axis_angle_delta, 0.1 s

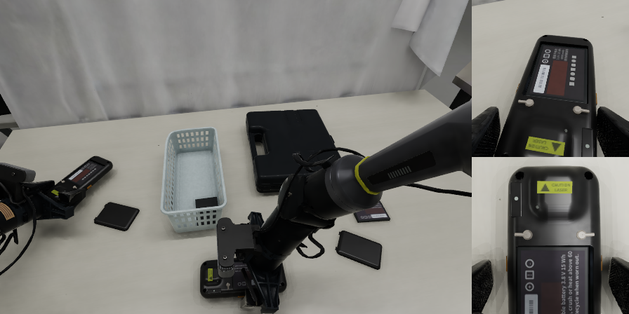R 200 -72 21, 1 35 -94, 100 0 1, 88. L 417 309 37, 83 -31 -47, -37 -93 -2, 76. Camera -13 -37 516, 72 -6 -69, -9 -100 0

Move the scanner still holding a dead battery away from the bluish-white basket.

right position: 0.0 0.0 0.0; rotation: -0.56 -0.29 -0.77 0.1; gripper: 8.8
left position: 1.3 0.5 -0.5; rotation: 0.37 -0.69 0.63 1.5; gripper: 5.8
